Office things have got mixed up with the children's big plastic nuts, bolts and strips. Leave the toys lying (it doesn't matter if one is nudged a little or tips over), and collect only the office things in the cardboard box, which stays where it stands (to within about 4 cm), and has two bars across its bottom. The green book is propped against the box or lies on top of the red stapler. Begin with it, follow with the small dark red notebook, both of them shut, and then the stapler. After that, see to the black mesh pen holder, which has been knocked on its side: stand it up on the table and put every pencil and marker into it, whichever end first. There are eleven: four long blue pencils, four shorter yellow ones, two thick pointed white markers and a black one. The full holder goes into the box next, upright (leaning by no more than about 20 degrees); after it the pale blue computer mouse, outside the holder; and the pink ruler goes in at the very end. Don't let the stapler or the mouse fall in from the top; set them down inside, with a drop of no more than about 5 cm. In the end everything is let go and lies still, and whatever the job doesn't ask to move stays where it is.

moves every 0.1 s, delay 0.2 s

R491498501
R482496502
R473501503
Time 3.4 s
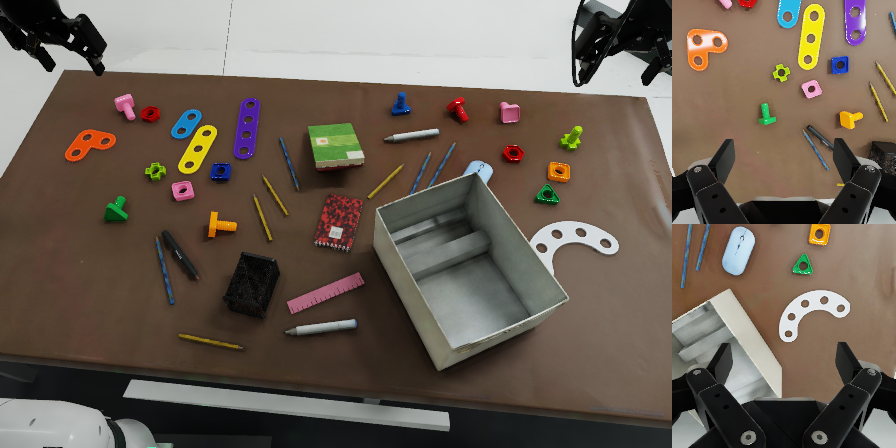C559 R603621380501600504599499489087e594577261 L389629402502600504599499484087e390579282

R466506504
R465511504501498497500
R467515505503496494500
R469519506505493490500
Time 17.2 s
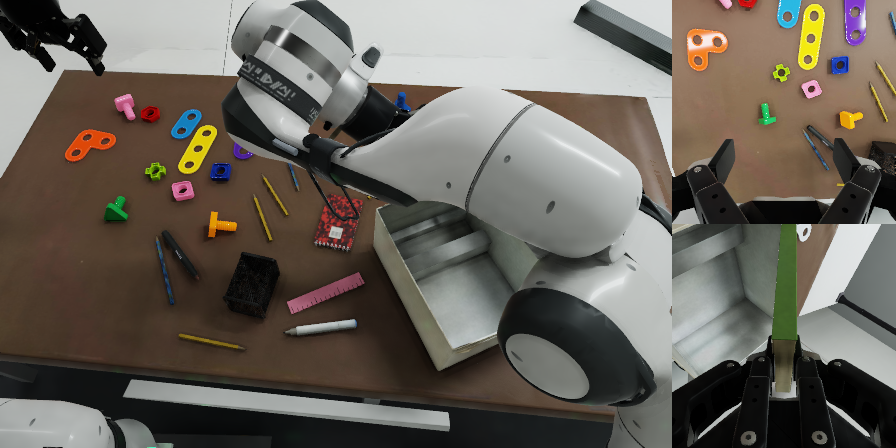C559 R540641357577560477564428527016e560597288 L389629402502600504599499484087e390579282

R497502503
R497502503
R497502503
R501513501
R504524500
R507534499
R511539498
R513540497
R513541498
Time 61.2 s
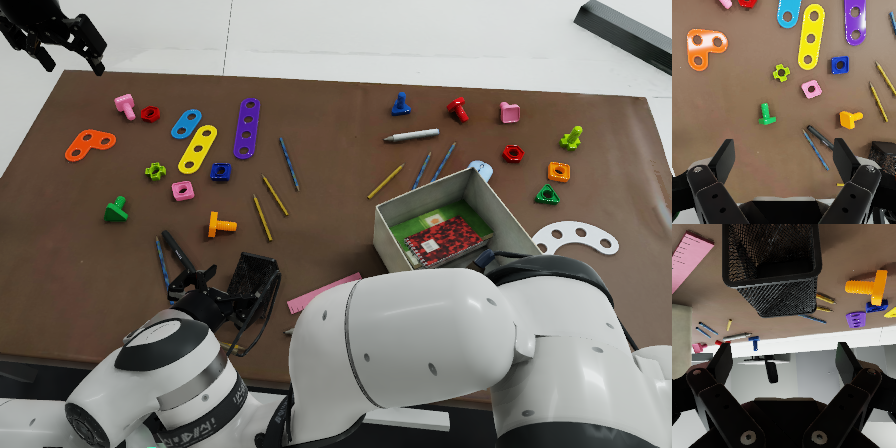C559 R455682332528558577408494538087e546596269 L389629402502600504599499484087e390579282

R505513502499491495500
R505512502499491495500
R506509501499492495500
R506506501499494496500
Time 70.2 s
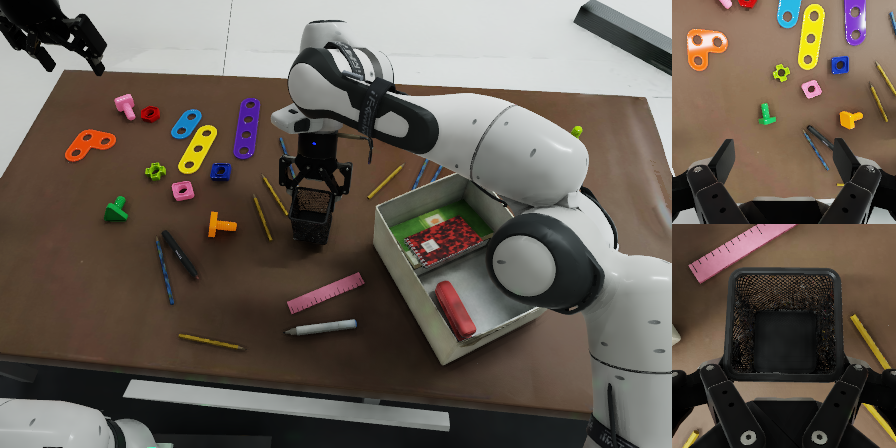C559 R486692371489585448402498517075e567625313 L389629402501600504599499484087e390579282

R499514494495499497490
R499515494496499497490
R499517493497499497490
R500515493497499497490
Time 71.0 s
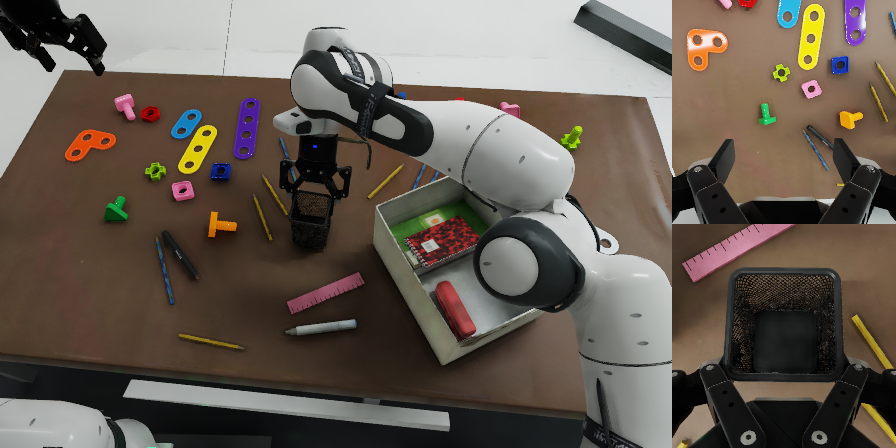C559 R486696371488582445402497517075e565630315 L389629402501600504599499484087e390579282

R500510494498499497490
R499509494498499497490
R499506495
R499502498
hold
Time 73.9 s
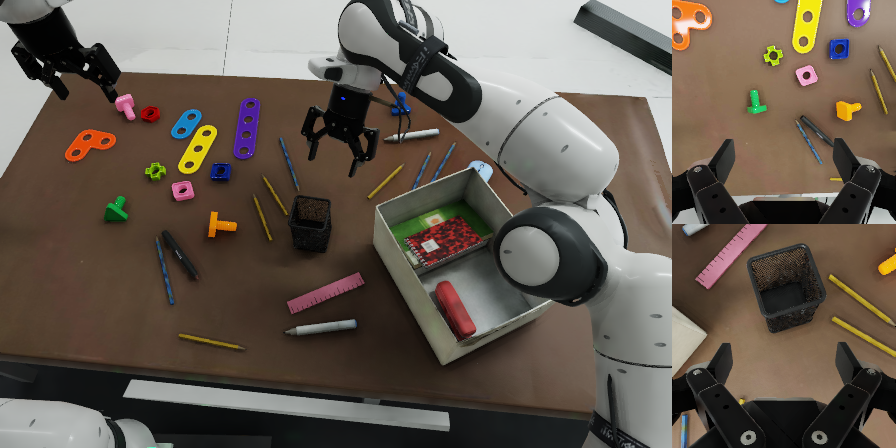C559 R496678385470581450413499550087e573626316 L393639394502600497599498489087e390578277

R527501518501519499500 L517532476487481495500
R529502518501519498500 L517532478486481495500
R529502517501519498500 L516533479486481495500
R529502517500519498500 L515533480486481494500
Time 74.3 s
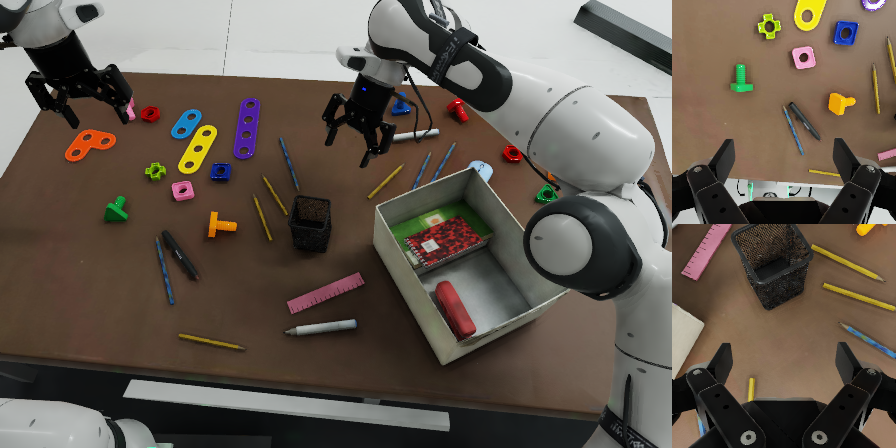C559 R503679393460581457425499566087e582621316 L396648387506599486600495507087e390578277

R528502517500519498500 L514533480486481494500
R528502518501519498500 L513533480486480494500
R528502519501519498460 L512532480486480494460
R528501518501520498460 L512532480486480494460
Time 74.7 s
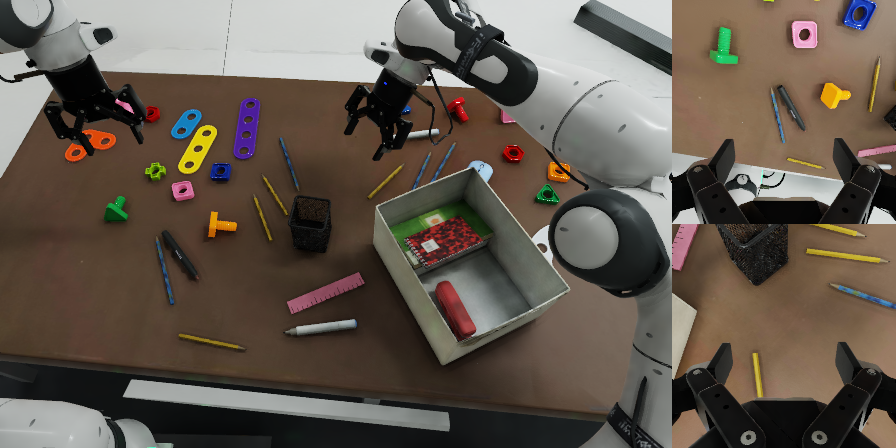C559 R511681401453581465440500580087e588618315 L400658381513596474597494525087e391579280

R528501518501520498460 L512532480486480495460
R528501518501520499475 L512532480486480495467
R528501518501520499490 L513531479485480495482
R528501518501519499500 L513531480485480494491
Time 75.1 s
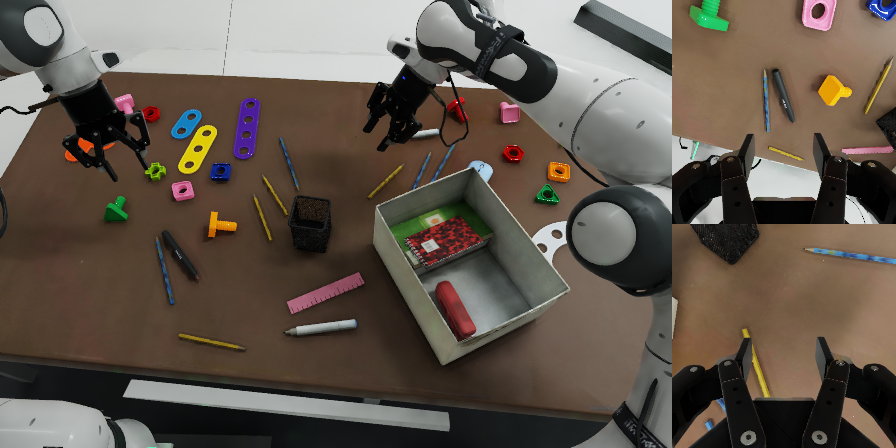C559 R519683409447581475457500590052e593616314 L403667375521591465590495543051e390579283

R528501518501519498500 L512531481487483495500
R528501518501518498500 L511530482490485495500
R530502520501512498500 L512534481494489496500
R532503523501507499500 L514538481497492498500
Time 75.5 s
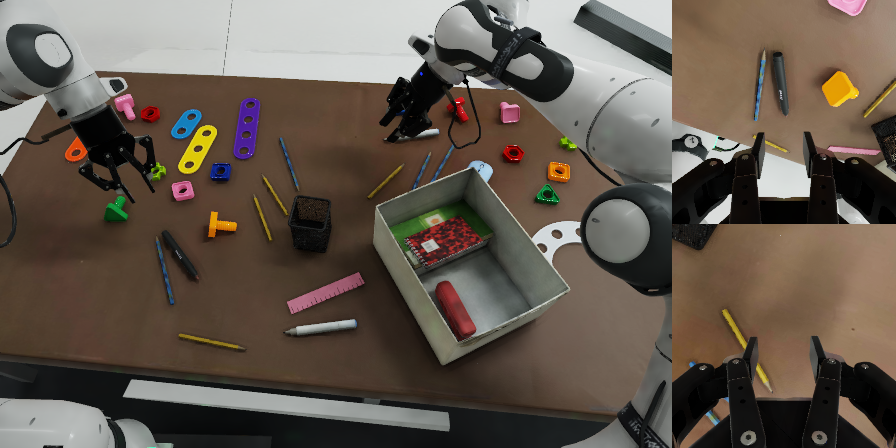C559 R527685417443581486476501597047e597614313 L406676369531585457582499557037e390580286

R533504527501503500500 L514542479499495498500
R523501523 L513531484500496499500
R521507526 L513533487500497499500
R522512529 L513535490
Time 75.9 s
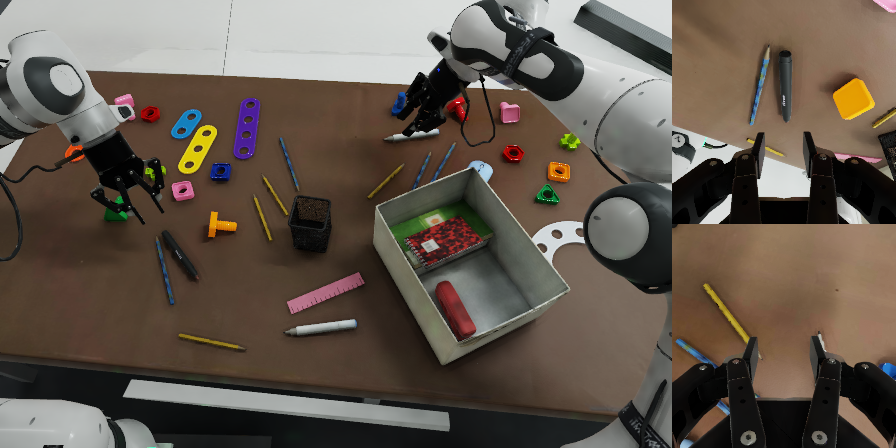C559 R537687424444582491485501599047e599616313 L408687364534582455579501562037e390581287

R527516533 L512542490501498498500
R521514528502497499500 L511534493
R518518526503497499500 L509525495
R516522524504497498500 L507515499
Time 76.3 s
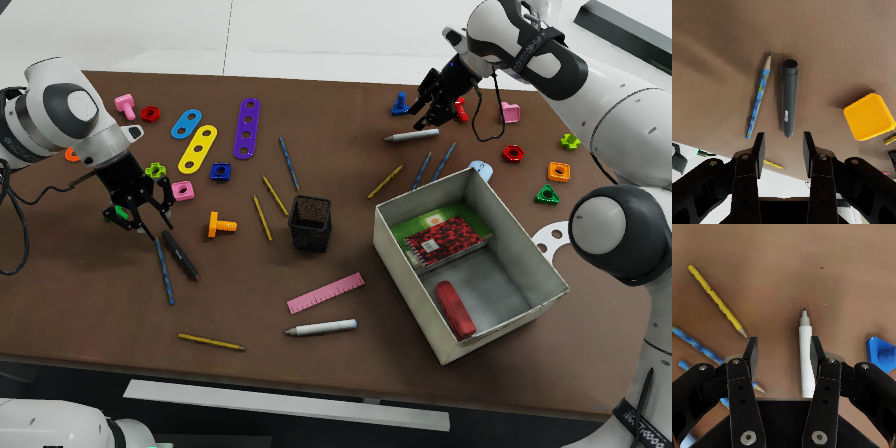C559 R543690430442581490487503599047e599625318 L410697360534582455578502563037e390581288

R513527518504497498500 L506510502
R510531514504497498500e486546510 L506508502502499498500
R506524509504497498500e490532506 L507507502
R504513505503496497500e492521504 L507508501
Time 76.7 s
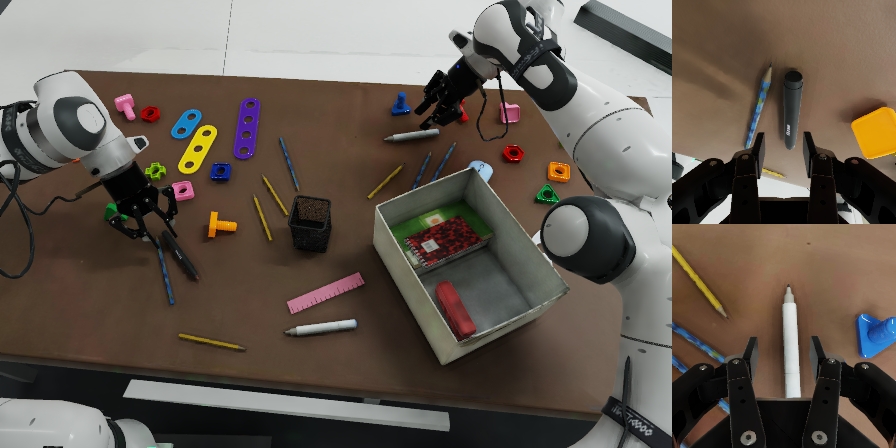C559 R548697436441580490487503599047e596639323 L410702359535582454578502563037e390581290

R501502504503496498500e493513502 L507510501
R501497503504497498500e495508501 L507511501
R502498504503498499500e498502500 L507512501
R503500502502498499500e499498500 L507512501
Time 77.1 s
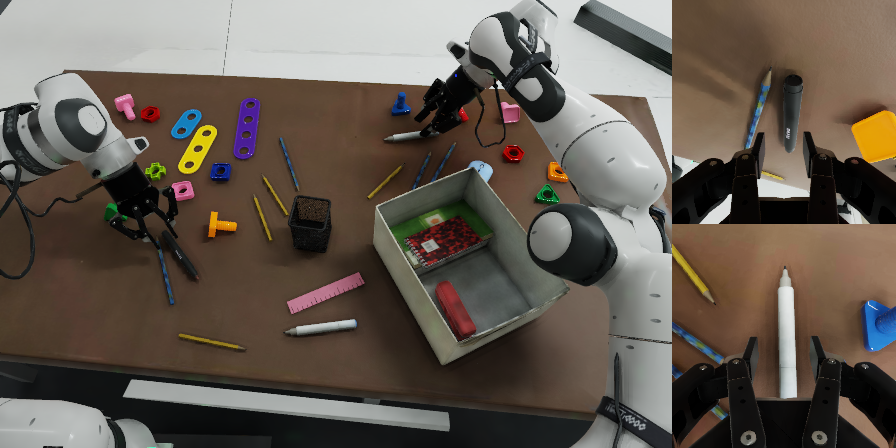C559 R548703437442581490486502599047e595645324 L410703359534582455577502563037e390581290

R503500502502498499500 L507511501
R501504501502498499500e500498500 L507512501
R500508501502498499500e501497500 L507512501
R499510501502498499500 L507512501
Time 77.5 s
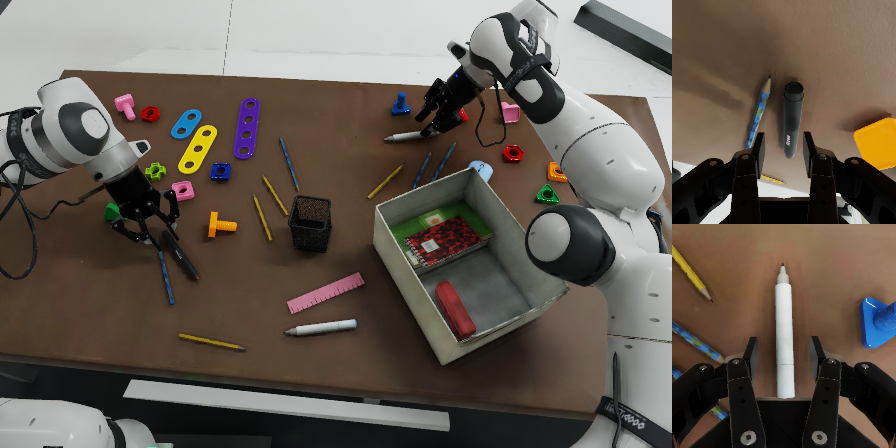C559 R549704437443581490486502599047e595647324 L410705359534582455577502563037e390582291

R499508502503498499500 L507510501
R499507502503498499500 L507509502
R499507502503497500500 L507509502
R500505502503497500500 L507508502
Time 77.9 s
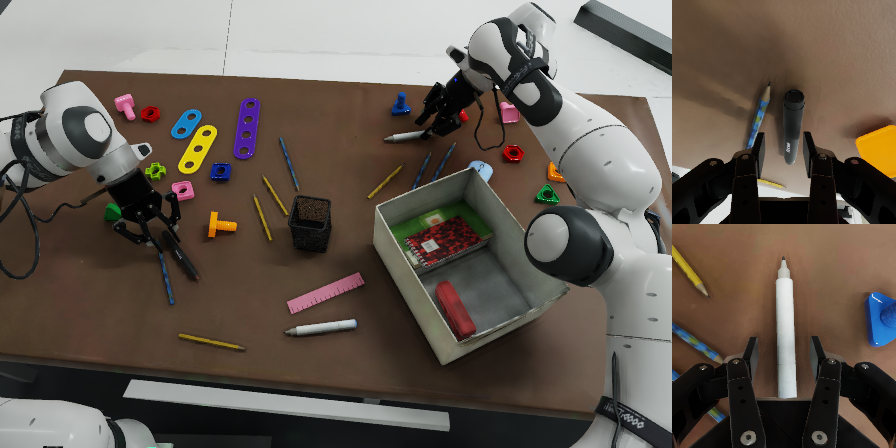C559 R549707437443581490487503599047e595648324 L410707359534582455577502563037e390582292

R501505502504497500500e502494499 L507509501
R501504503504497500500e502494499 L507509501
R500503503504498500500e502494499 L507508501
R498501502503498500500 L507507501
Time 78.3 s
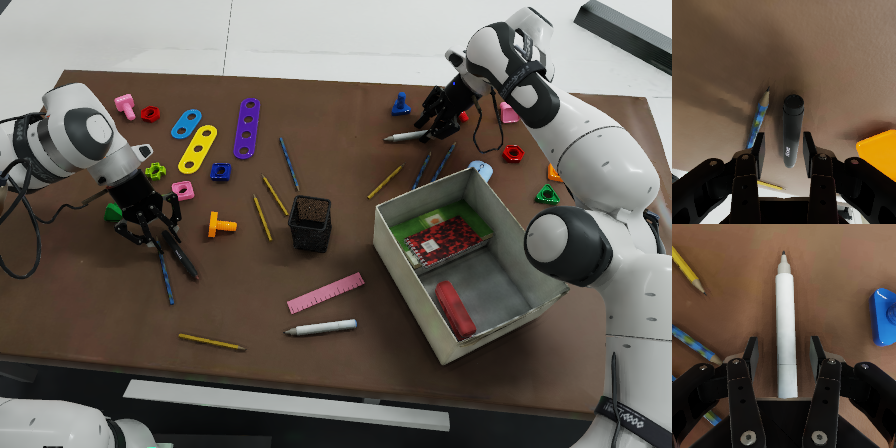C559 R549709437443582490486503599047e595648324 L410708359534582455577502563037e390583293

R497499501503497500500e502493499 L507505501
R498499500503497500500 L507505501
R498499500503497500500 L505504501
R498499500503497500500 L503503500
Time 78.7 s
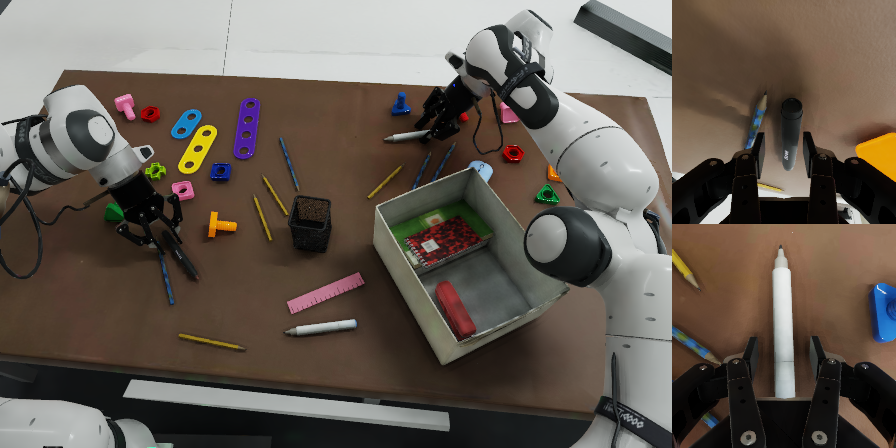C559 R549711437443582490487502599047e595648324 L410709360535582455577501563037e391583293

R499499500502497500500 L502501500
R499499500502497500500
R500499500502497499500e502493499
Re502493499
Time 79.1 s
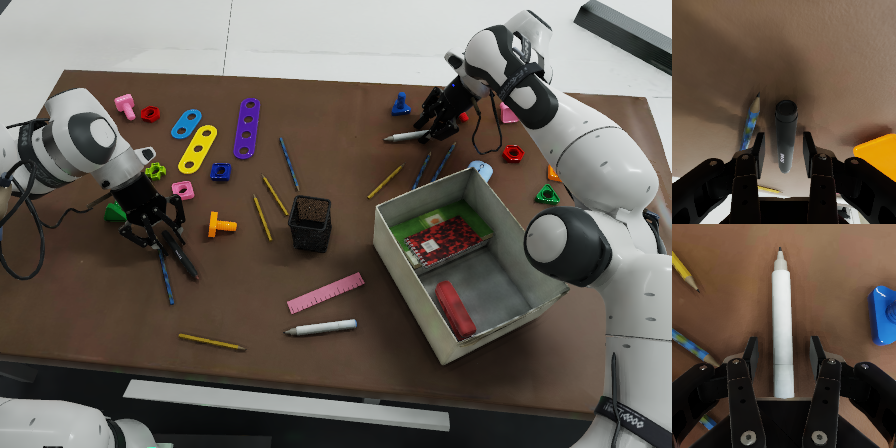C559 R549711437443581491486502599047e595648324 L412710360536582456577500564037e391583294

Re502494499
R503500500e503494499
R503500500e503494499
R502500500
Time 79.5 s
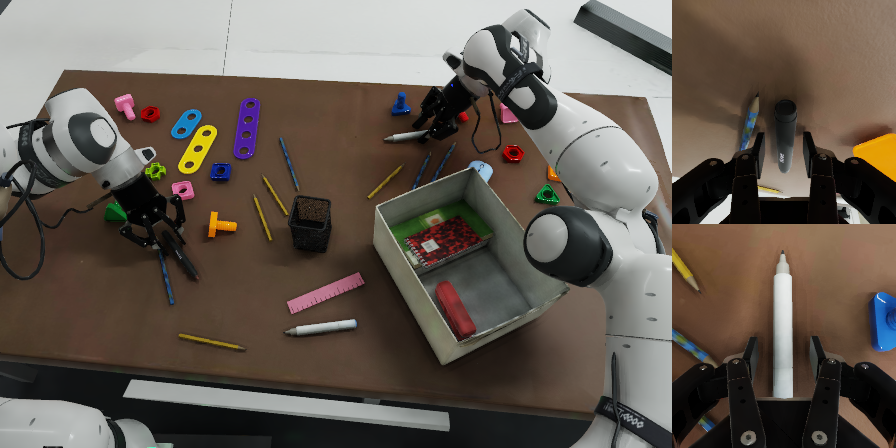C559 R548710437443582490484500599047e595648324 L412710360536582456577500564037e391583294

hold
hold
hold
hold
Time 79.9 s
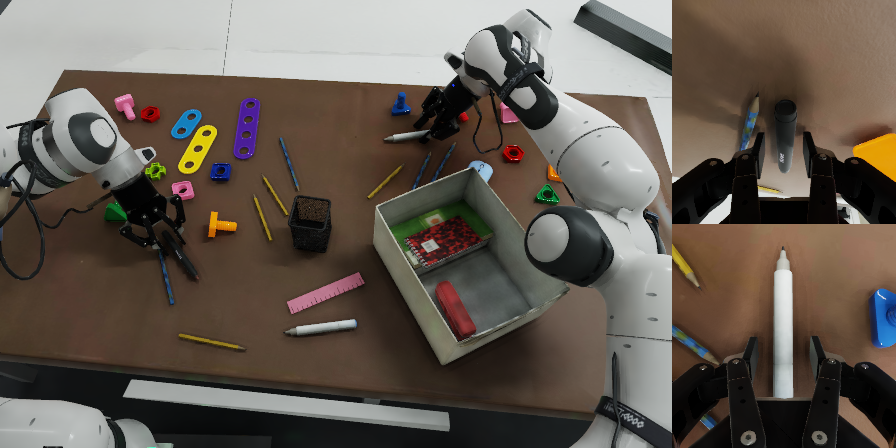C559 R549710437443582490484500599047e595648324 L412710360536582456577500564037e391583294

L500499500500500500462
L500499500500500500462
L500499500500500500463
L500499500500500500478
L499488500500500500485
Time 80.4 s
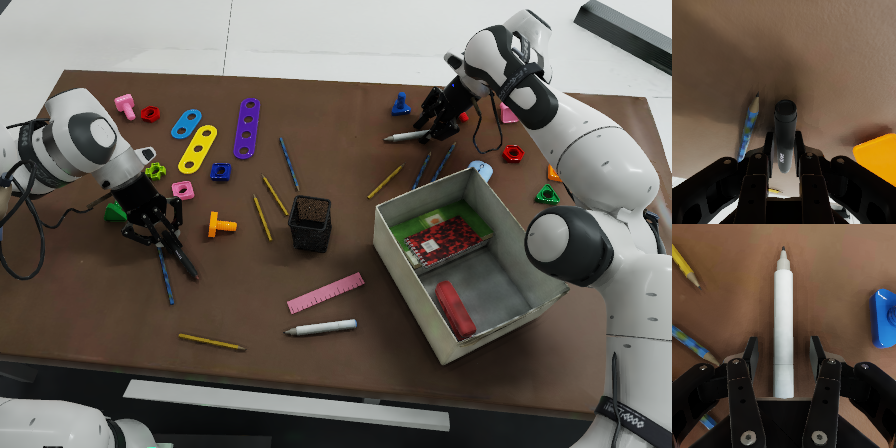C559 R549711437443582490484500599047e595648324 L412710360536582456577500564018e391583294

L499478501500500500485
L500470501503504498485
L500465500507507496490
L502460500511512493490
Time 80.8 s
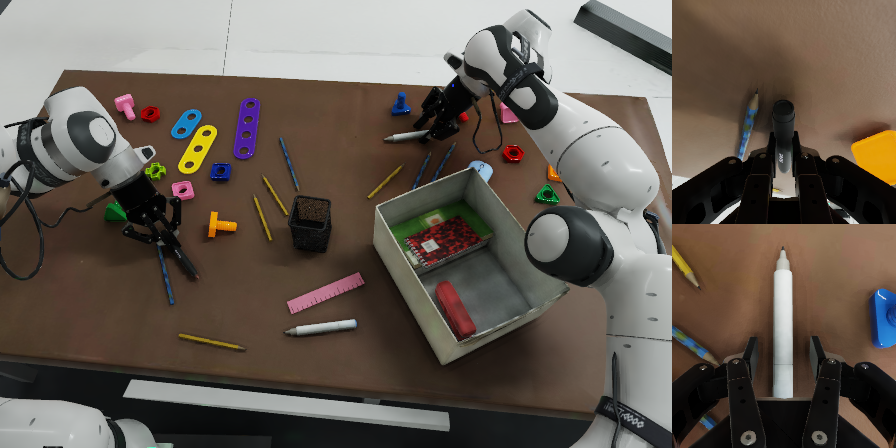C559 R549711437443582491484500599047e595648324 L412708360537582456577499563015e391582292

L505458499514516491490
L509458497516517490490
L514460496516518489490
L518463495517518489490
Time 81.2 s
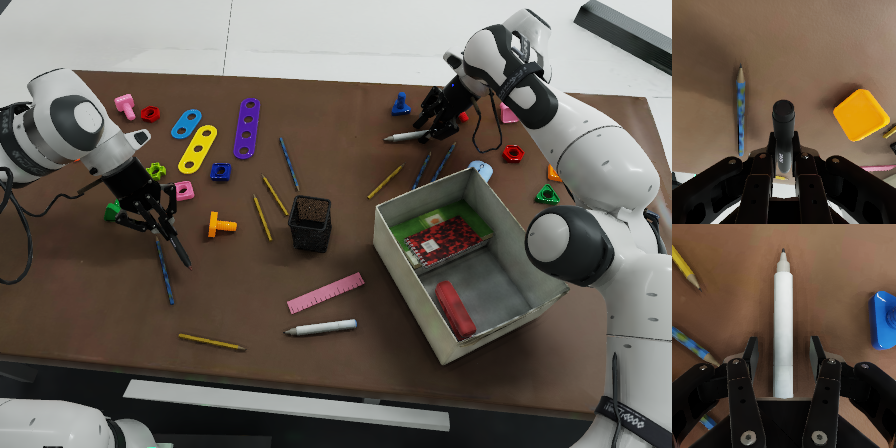C559 R549710437444582490484500599047e595648324 L413698362538584461584487553015e390580285

L521465495517518489490
L524469496517518489490
L526471498517518490490
L527475499517518490490
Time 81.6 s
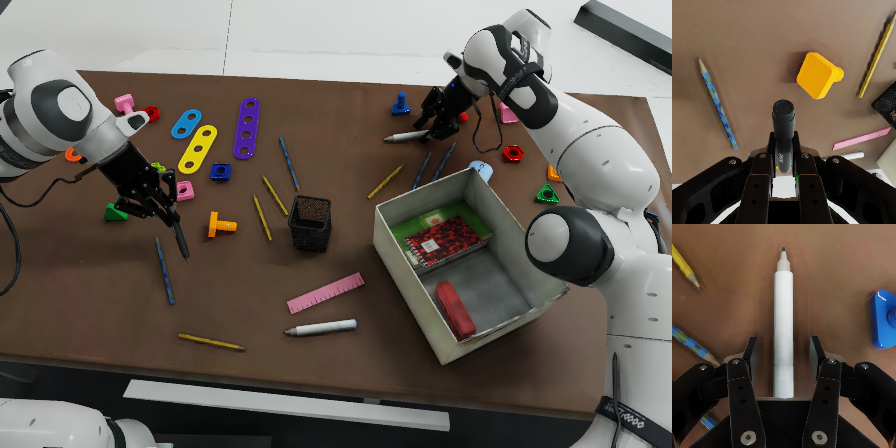C559 R549710437444582490484500599047e595648324 L418687363542586469589468532015e390578276

L529477501518518490490
L530480502518518490490
L530481502518518490490
L531482502518518490490
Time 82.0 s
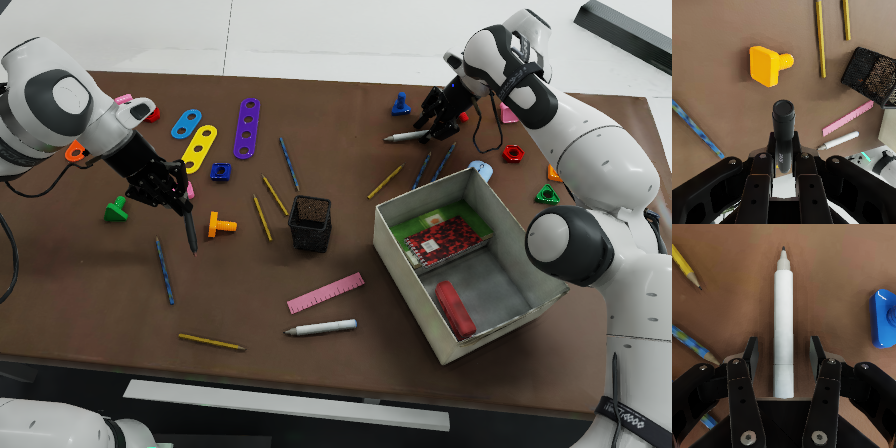C559 R549710437444582490484500599047e595648324 L427679364546585475588454508015e391577270

L532483503518518489490
L532484503518518489490
L532486504518517490490
L532486504519517490490
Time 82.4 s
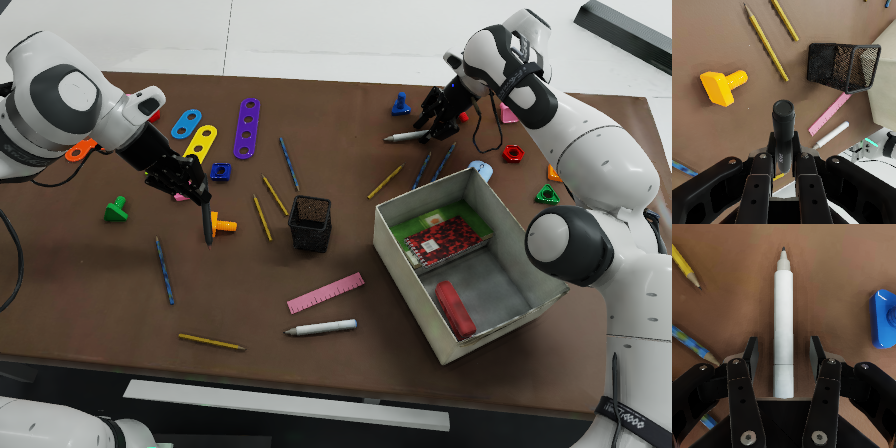C559 R549710437444582490484500599047e595648324 L438673366553583481581444483015e391577267

L533486504519517490490
L533485503519518490490
L532484503518518490490
L532484504518518490490
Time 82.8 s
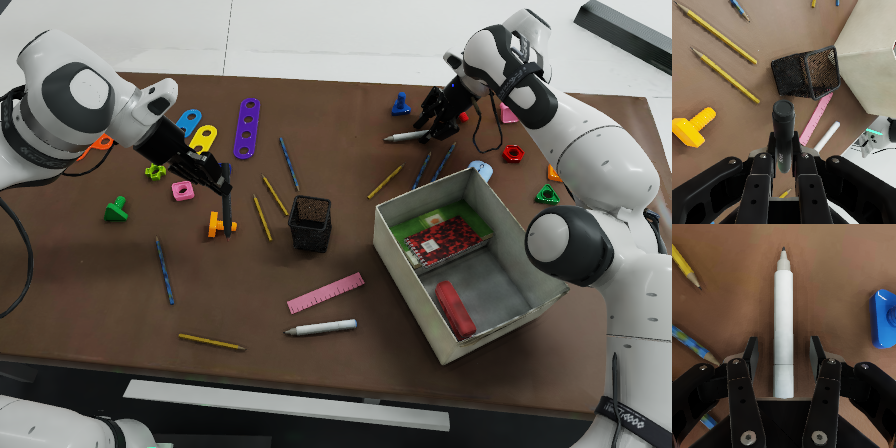C559 R549710437444582490484500599047e595648324 L449669368559579486569441458015e391577266

L533483506518518489490
L534482509518518489490
L535482510518518489490
L536483512518518490490
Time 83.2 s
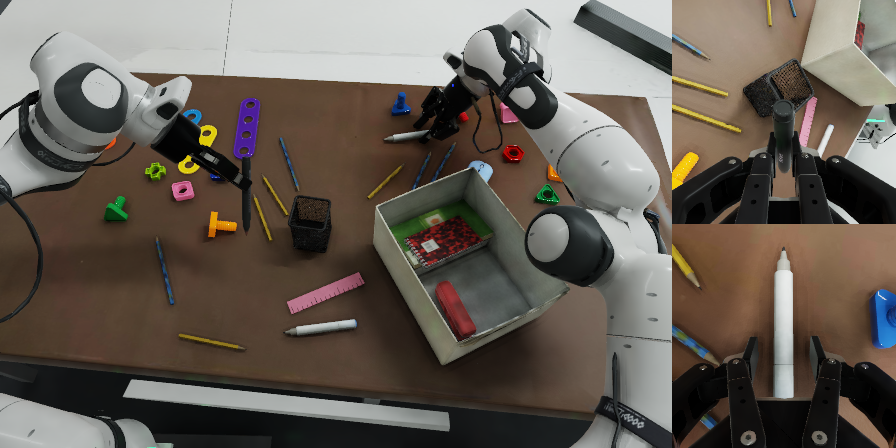C559 R549710437444582490484500599047e595648324 L459665369566574488552443436015e392577266

L537486514518518490490
L538488516518518490490
L537490517517517490490
L528494515512513493490
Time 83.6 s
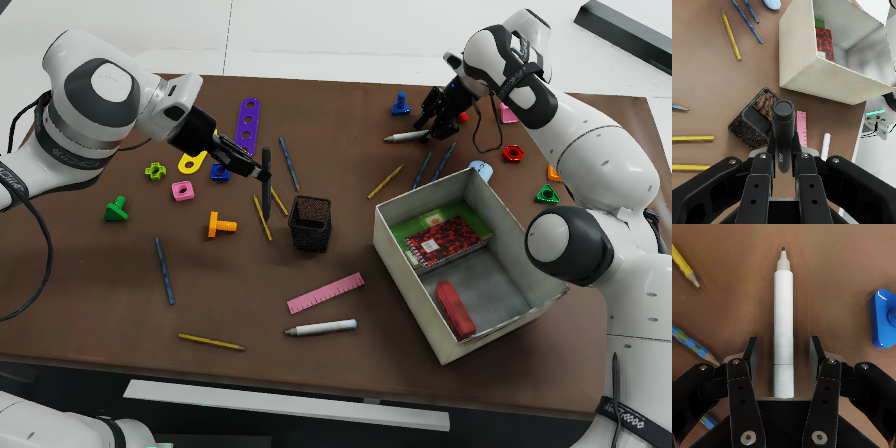C559 R549710437444582490484500599047e595648324 L469660369572568488532452419015e392577267

L525496515511512494490
L523497514510511494490
L522497513510510494490
L521497511508509495490
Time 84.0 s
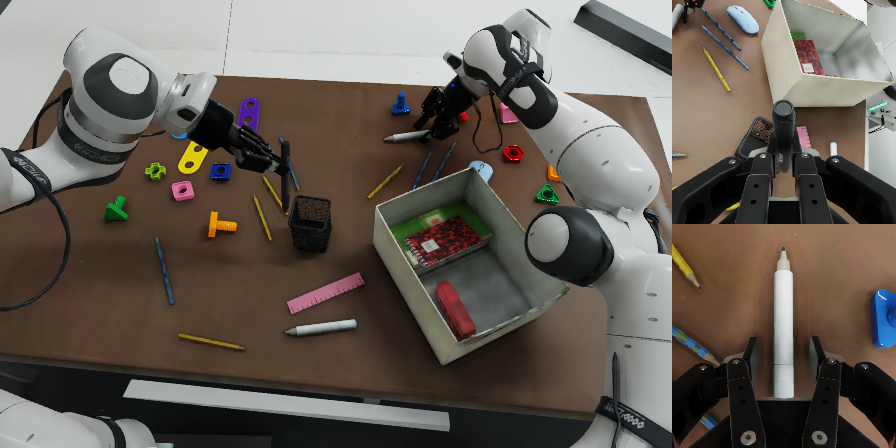C559 R549710437444582490484500599047e595648324 L477658372576564487517462409015e394577271

L515498510505506496490
L512501509505505497490
L510503508505506497490
L510505508505506496490
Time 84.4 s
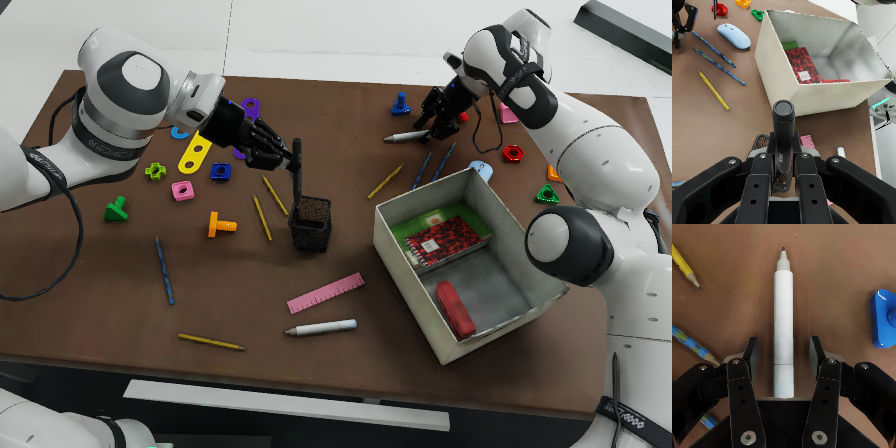C559 R549710437444582490484500599047e595648324 L482657373578561486508468406015e395578274

L511506508505506496490
L512507508505506496490
L511505508504506497490
L509503508503504498490
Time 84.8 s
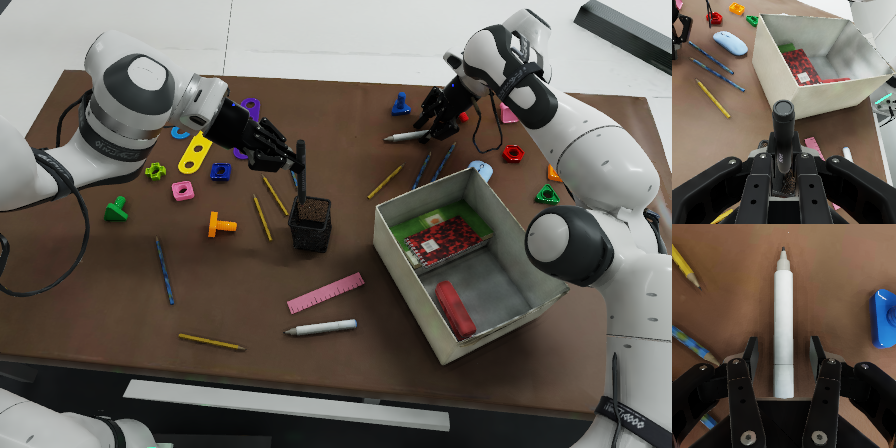C559 R549710437444582490484500599047e595648324 L484658373579560485502473404015e396578276

L506500507502503498490
L505499507
L504498506
L504499506
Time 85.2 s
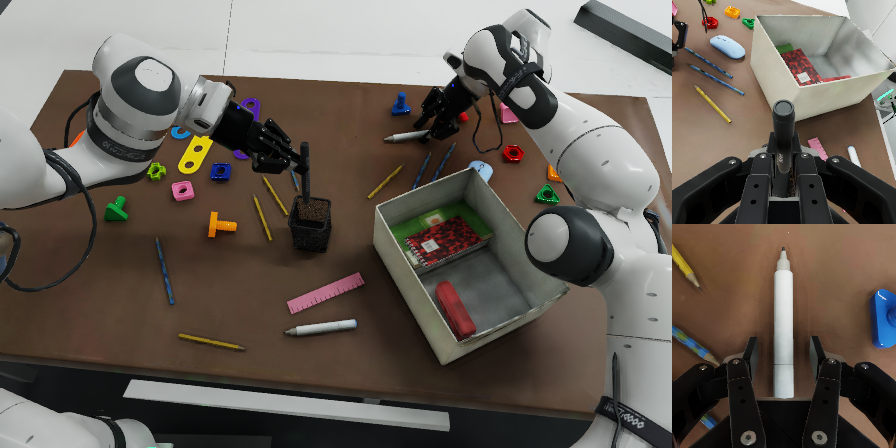C559 R549710437444582490484500599047e595648324 L485660374579559484498475403015e397578278

L503499505
L502500503
hold
hold
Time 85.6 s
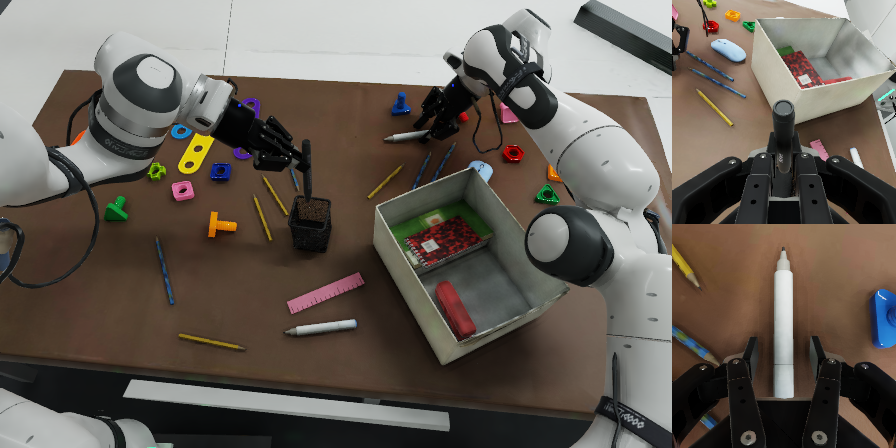C559 R549710437444582490484500599047e595648324 L486659375580558484497476403015e397579279

hold
hold
L499499499
hold
